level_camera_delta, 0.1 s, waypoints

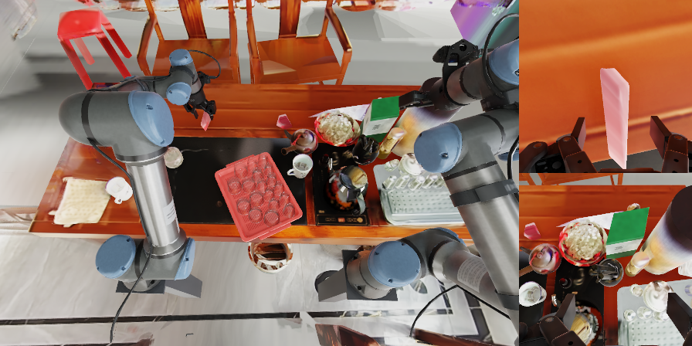R 419 570 510, 1 87 49, 100 0 -1, 87. L -262 947 798, 9 100 -3, 98 -9 -19, 67. Camera 1745, -2 88 48, 100 2 0

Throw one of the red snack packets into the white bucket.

L502516498500500500479
